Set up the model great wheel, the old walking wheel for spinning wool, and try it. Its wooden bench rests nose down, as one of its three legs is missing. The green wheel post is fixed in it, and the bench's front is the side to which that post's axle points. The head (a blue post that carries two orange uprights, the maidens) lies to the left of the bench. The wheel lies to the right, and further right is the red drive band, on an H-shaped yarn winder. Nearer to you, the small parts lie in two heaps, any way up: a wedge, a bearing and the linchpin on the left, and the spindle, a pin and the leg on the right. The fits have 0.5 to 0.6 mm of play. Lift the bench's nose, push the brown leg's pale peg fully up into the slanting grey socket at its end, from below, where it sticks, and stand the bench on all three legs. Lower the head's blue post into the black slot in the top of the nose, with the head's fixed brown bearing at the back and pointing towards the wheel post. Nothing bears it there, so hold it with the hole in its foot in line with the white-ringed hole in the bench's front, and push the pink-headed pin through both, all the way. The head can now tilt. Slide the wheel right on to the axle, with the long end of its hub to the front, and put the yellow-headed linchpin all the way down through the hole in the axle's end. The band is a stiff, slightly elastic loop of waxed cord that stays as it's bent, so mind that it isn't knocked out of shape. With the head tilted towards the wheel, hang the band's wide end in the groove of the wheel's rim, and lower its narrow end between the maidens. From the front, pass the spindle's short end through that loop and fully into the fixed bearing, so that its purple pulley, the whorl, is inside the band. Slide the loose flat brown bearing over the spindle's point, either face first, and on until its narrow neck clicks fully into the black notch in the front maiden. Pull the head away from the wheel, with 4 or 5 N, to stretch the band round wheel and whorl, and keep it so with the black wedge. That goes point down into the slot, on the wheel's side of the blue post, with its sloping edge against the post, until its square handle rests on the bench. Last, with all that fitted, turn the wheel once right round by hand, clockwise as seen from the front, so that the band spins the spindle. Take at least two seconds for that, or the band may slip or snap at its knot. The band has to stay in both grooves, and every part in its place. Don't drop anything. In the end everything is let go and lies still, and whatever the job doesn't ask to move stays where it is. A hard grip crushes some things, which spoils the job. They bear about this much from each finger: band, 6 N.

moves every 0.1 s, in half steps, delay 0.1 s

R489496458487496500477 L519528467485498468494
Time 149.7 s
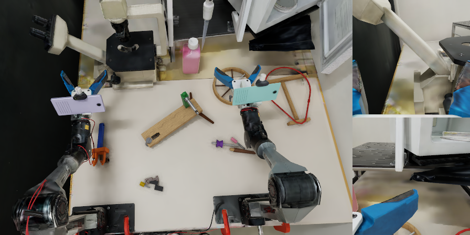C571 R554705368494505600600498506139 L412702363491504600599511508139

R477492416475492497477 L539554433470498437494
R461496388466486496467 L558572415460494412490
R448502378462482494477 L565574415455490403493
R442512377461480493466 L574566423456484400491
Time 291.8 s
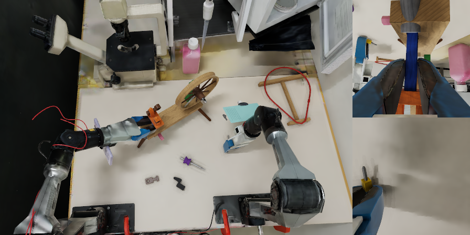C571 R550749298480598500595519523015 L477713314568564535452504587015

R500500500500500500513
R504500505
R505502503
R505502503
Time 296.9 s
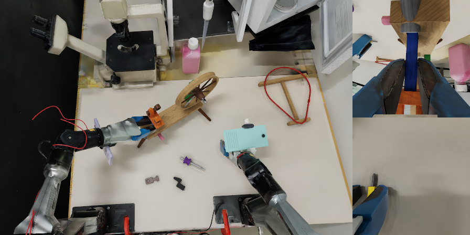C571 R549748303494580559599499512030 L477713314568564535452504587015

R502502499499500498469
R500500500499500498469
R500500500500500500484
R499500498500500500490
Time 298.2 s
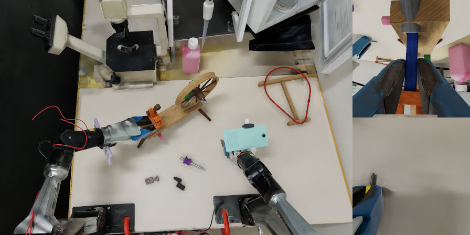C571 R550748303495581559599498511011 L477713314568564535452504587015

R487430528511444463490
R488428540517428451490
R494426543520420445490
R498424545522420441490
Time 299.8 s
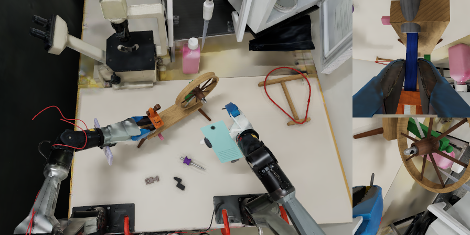C571 R542706326482569570445434551010 L477713314568564535452504587015

R452434523531428429490
R442436521532428431490
R437440520532428431490
R426448513533428433490
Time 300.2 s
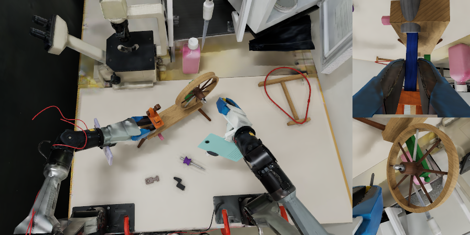C571 R534698328478566571411457512010 L477713314568564535452504587015

R416452511533426433490
R441462509526450456490
R465468510518472478490
R483474508511490494490
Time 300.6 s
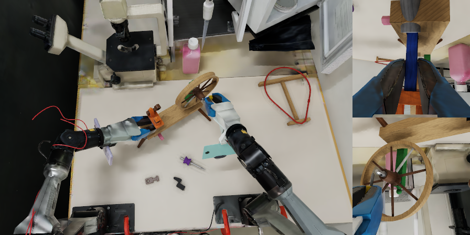C571 R524695328473566570404488475010 L477713314568564535452504587015

R489476509507496499490
R491476508508496501490
R493476508507498502490
R495482507506498501490
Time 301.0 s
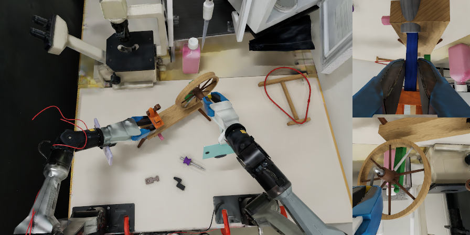C571 R523694329473565571404489473010 L477713314568564535452504587015

R495486504
R497492503
R498496501
hold
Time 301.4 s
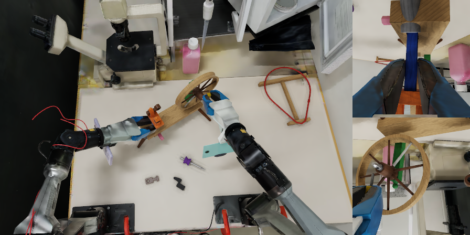C571 R522692330472564572404490472010 L477713314568564535452504587015

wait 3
R497504503
R495510507
R495512509
R495516509497500503490
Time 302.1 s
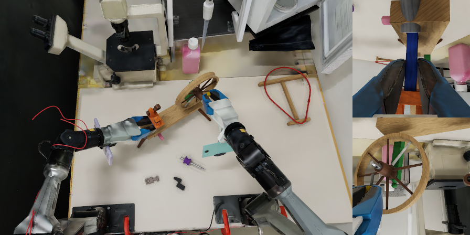C571 R522692330472563572405490472010 L477713314568564535452504587015

R498516507
R500514503
R503512500
R504510499
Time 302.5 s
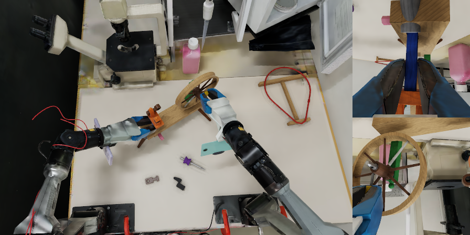C571 R520692331471563572405489471010 L477713314568564535452504587015

R504510499
R504510499
R504508499
R502508499
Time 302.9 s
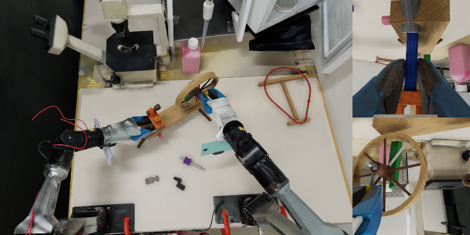C571 R520692331471563572405489471010 L477713314568564535452504587015

R502508499
R502506499
R502504499
hold
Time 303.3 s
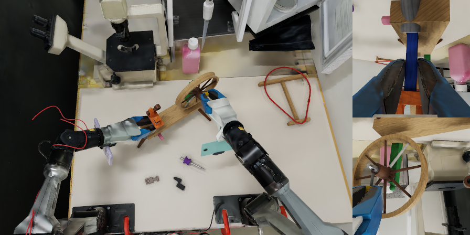C571 R521693331471564571405489471010 L477713314568564535452504587015

hold
R503502500
R503504500
hold
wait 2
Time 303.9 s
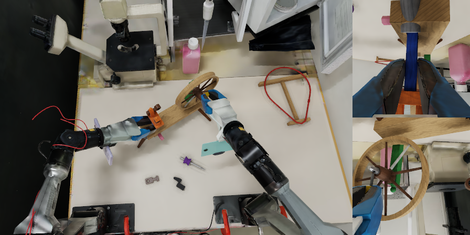C571 R521694331471564571405489472010 L477713314568564535452504587015

hold
R500502500
R500508500
R500512500
R500512500
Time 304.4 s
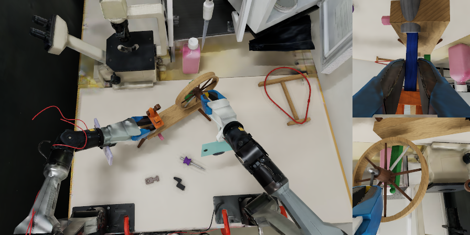C571 R521695331471564571405489471010 L477713314568564535452504587015

R500506500
hold
hold
hold
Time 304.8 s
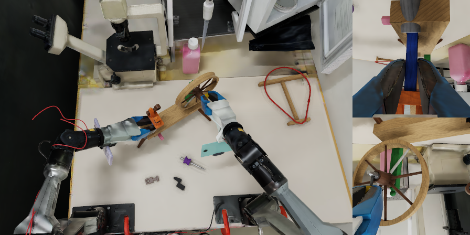C571 R521696331471564571405488472010 L477713314568564535452504587015

hold
R497508500502500499509
R497514500
R497516500
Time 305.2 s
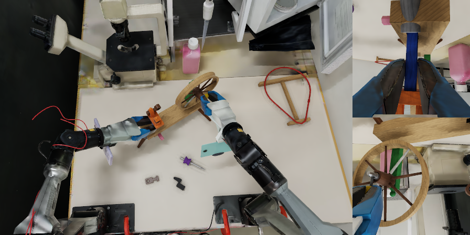C571 R521697331471564571405489472011 L477713314568564535452504587015

R497516500
R496516498
R496518498
R497516500
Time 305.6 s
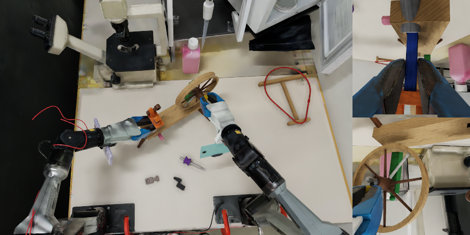C571 R520700331471563572405489472011 L477713314568564535452504587015

R500510500
R500506500
hold
hold
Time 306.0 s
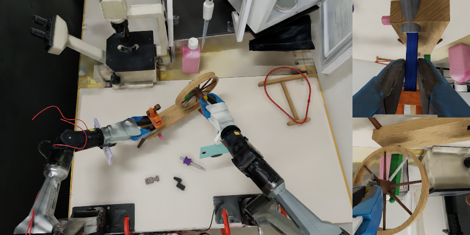C571 R520701331471563572405489472011 L477713314568564535452504587015

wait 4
R500502500
R500502500500500500514
R500502500500500500510
hold
R499496498
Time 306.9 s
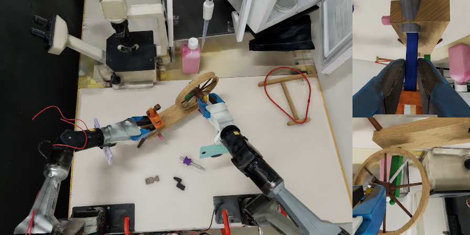C571 R520702331472564572405489472022 L477713314568564535452504587015

R499494498
R500494500
R500496500
R500496500
R499496498
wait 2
R507478484 L501502502498500504490
R517460466500502503500 L503502503497498505490
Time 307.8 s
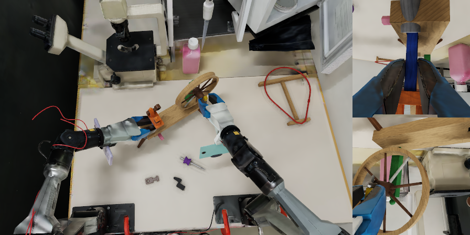C571 R520701331472564572405489472021 L477713314568564535452504587015

R554454475491526515500 L504500505495498507490
R587454494481550528500 L505502506495500507490
R620472512471574541500 L505502506493500508490
R639488520466590547500 L503500507495500509490
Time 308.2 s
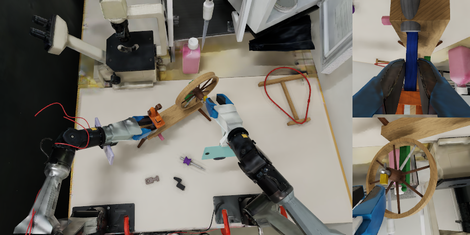C571 R529693328477564573403480487021 L478713315566567534451505587015

R640514518465598549500 L505502506495500509490
R636536516462600548500 L503502507495500509490
R632556512463602547504 L503500507495500507490
R628568510465604546500 L503500507495500507490
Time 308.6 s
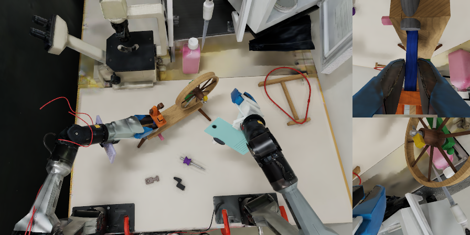C571 R551694333498573568420458543022 L479713315563571532451505587015

R626582507468606546500 L505502509496500508490
R625590505471608544500 L505502509495500509490
R624596498473608542500 L505502509495500509490
R623600494474608541500 L505500509495500509490
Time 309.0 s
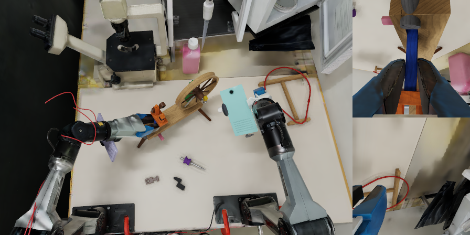C571 R572706335515585551470455584025 L479713316560574530451505587015

R624600488478608540500 L503500507497500505490
R623598484483610539500 L502500506
R623592478488610540500 L502500506
R624586475493612539500 L502500506
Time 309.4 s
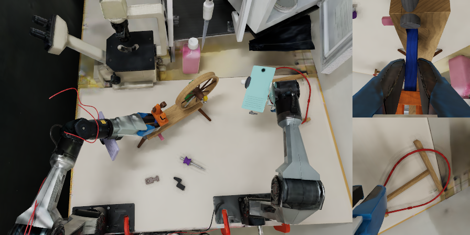C571 R594722335522593530534464587025 L480713316558576528451506587015

R579556477496576527500 L502500506
R535530482497540515500 L502500506
R503510488495512507500 L502500506
R492504491497504505500 L502500506
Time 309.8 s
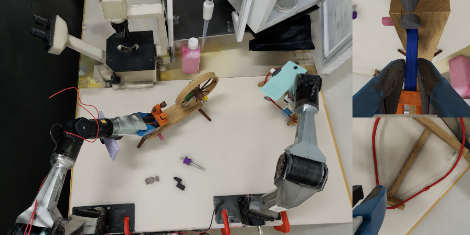C571 R607730333521596521569470566025 L480713316558577528451506587015

R491506492495502504500 L501500504
R492506491495500504500 L501500504
R494506492495500504500 L501500504
R496504495
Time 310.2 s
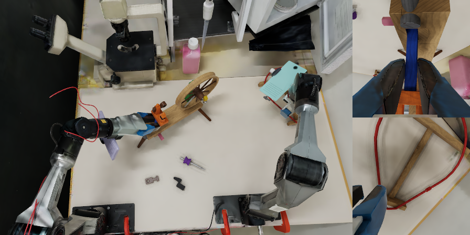C571 R607730333520596520570472565025 L480713316558577527451506587015

hold
hold
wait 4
R505522506502502499500
R508544514502504496500
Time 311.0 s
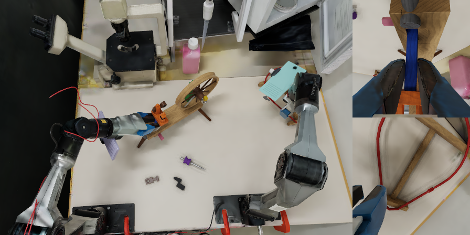C571 R606731332519596519570473566025 L480713316558577527451506587015

R508540514505504496500
R511544514503502495500
R510542515503500495500
R508534514503500495500
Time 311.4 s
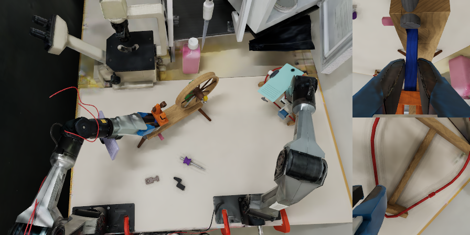C571 R607737334520596520571472564025 L480713316558577527451506587015

R507534512
R508530509
R508528509
R505520506
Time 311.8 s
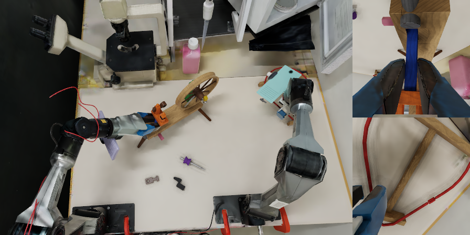C571 R608742335521596520571471564025 L480713316558577527451506587015

R505518506
R507518505
R507520505
R507522502
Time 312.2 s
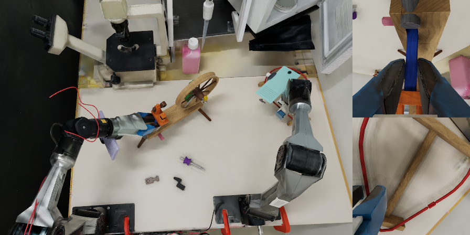C571 R608745336521596521571471564025 L480713316558577527451506587015

R507518502
R506512501
R506508501
R507506499
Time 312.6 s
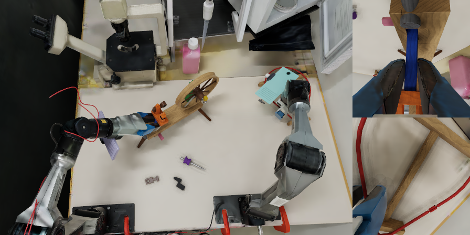C571 R609747337521596521571471564025 L480713316558577527451506587015

R506504498
R506504498
R506504498
R504502499
hold
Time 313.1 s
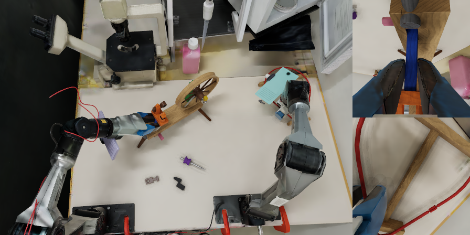C571 R609748337521596521571470564025 L480713316558577527451506587015

hold
hold
hold
R500500500500500500481
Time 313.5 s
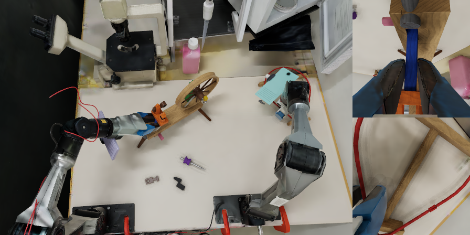C571 R609748337522595521571470564025 L480713316558577527451506587015

R500500500500500500481
R500500500500500500492
hold
hold
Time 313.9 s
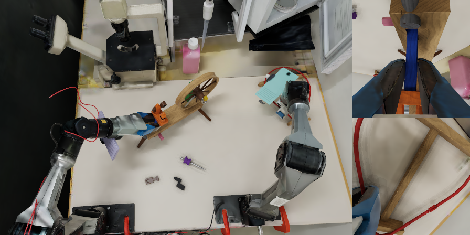C571 R609748337522595521571470564002 L480713316558577528451506587015

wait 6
R502476499499496486500
R502452499497492474500
R500434497496488463500
R496424495494486461500
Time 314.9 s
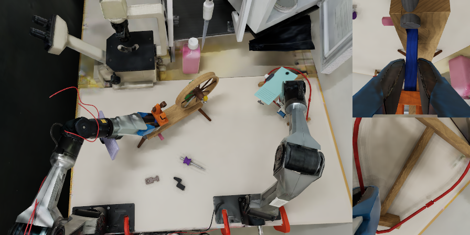C571 R610744337529593521566464566002 L480713316558577528451506587015

R498424491496484460500
R501426489496482460500
R502426490496480460500
R505424491496478460500
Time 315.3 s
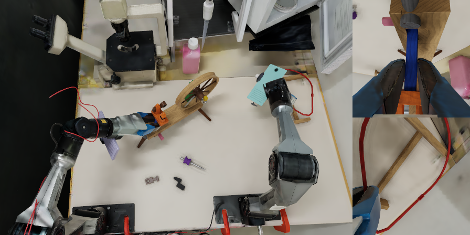C571 R610732338547585525549452573002 L480713316558577528451506587015

R504424492497476464500
R505422493497474467500
R503422495496474470500
R502422493493472472500
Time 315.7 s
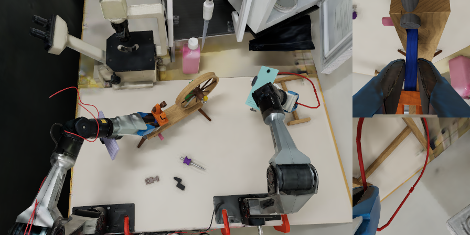C571 R610721338558575532528445578002 L480713316558577528451506587015

R502422493490470472500
R502422493487470474500
R501424494488466476500
R499426496487460477500
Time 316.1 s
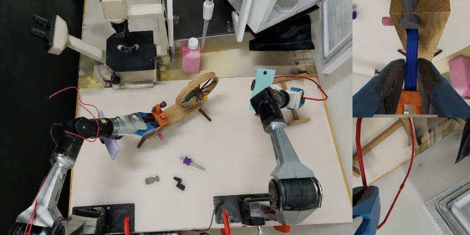C571 R610709338561568540508445583002 L480713316558577528451506587015

R499430498485456481500
R495432504482454484500
R494438505483454491500
R493438503482454497500
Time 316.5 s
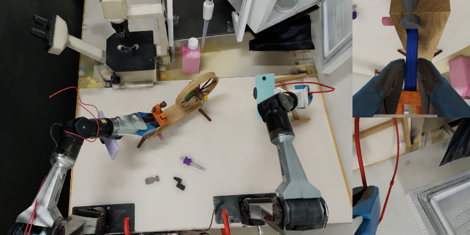C571 R610699337557567548483453587002 L480713316558577528451506587015

R491430505483456501500
R489424506481456505500
R489446506487470503500
R490472500491482502500
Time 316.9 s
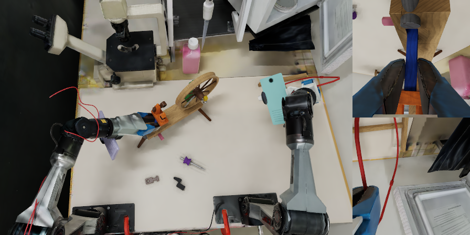C571 R610689338545573552464461585002 L480713316558577528451506587015

R492494499497494503500
R496494498
R497492503
R497492503
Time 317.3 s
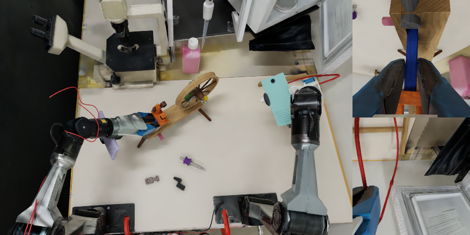C571 R609688338542575552460463584002 L480713316558577528451506587015

R498492501
R498496501
hold
hold
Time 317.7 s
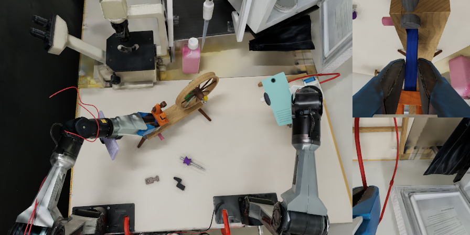C571 R609687338541574553460463584002 L480713316558577528451506587015

hold
R494496499496488498500
R490494498493474495500
R485492497491464495500
R480488498492460493500
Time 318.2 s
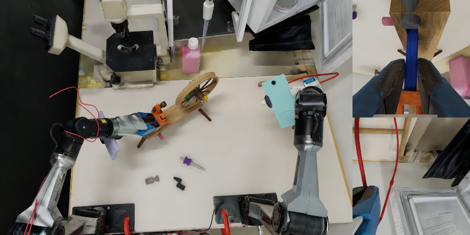C571 R608687337539576553456465583002 L480713316558577528451506587015

R476486502494456492500
R474484503495452491500
R470484501494448489500
R467484501494444489500
